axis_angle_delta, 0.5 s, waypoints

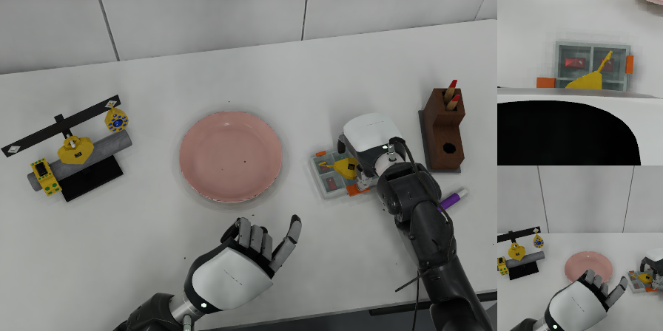R 497 -206 45, -7 33 -94, 98 22 0, 69, tips -63 107 176, -56 199 166, -41 122 106, -58 127 97, -85 124 93. L 323 -27 234, 78 -56 -28, -17 -62 76, 62, tips -4 111 189, -5 194 181, 5 124 115, 23 129 113, 45 130 116. Camera -3 63 1093, 45 -7 -89, -14 -99 0

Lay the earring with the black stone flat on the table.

right position: 0.1 0.0 -0.1; rotation: 0.24 -0.54 -0.81 0.5; gripper: 5.1; thumb: 0.1 0.8 0.0; index: 0.1 -0.8 0.1
left position: 0.0 0.0 0.0; rotation: 0.38 0.64 0.67 0.1; gripper: 6.9; thumb: 0.0 0.1 0.0; index: 0.0 -0.1 0.0
